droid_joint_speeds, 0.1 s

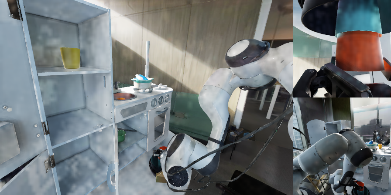R joints -51 60 43 -139 -152 91 150, 524 -107 140, 65 -62 -45, 69 72 1, 74. Camera 131 413 643, 71 -65 -27, -67 -75 4

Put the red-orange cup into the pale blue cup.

[0.03, 0.07, -0.04, 0.05, -0.03, -0.01, 0.01, 0.61]
